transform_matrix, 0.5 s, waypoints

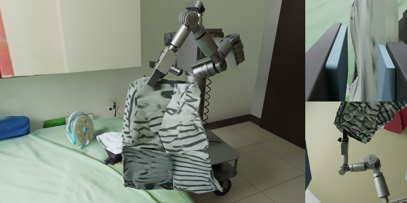R 290 -199 433, 38 92 5, -76 34 -55, 55. L 552 580 683, 51 -15 -85, -37 -93 -5, 11. Camera 855 1408 923, -33 -88 -34, -94 35 0
right matrix: 0.527 -0.762 0.378 0.290 -0.170 0.341 0.925 -0.199 -0.833 -0.551 0.050 0.433; gripper: 0.055
left matrix: 0.781 -0.366 0.506 0.552 -0.339 -0.929 -0.150 0.580 0.525 -0.055 -0.849 0.683; gripper: 0.011

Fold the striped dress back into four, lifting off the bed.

right matrix: 0.527 -0.761 0.378 0.290 -0.170 0.341 0.925 -0.199 -0.833 -0.551 0.050 0.433
left matrix: 0.700 -0.524 0.485 0.541 -0.476 -0.849 -0.230 0.553 0.532 -0.070 -0.844 0.687; gripper: 0.000
